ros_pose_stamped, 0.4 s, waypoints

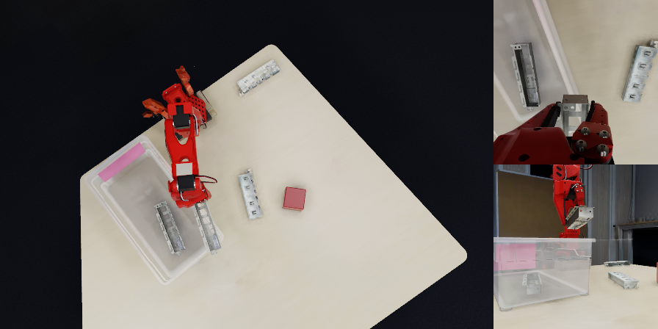R 191 -88 150, 10 -4 -99, 23 97 -2, 30. Camera 378 -87 1436, -15 10 -98, 56 83 0
pose: {position: {x: 0.1911, y: -0.0884, z: 0.1497}, orientation: {x: 0.115, y: 0.992, z: -0.017, w: 0.052}}
gripper: {position: 0.0295}

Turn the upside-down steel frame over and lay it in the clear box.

pose: {position: {x: 0.1056, y: -0.1536, z: 0.1346}, orientation: {x: 0.211, y: 0.977, z: -0.016, w: 0.023}}
gripper: {position: 0.0077}
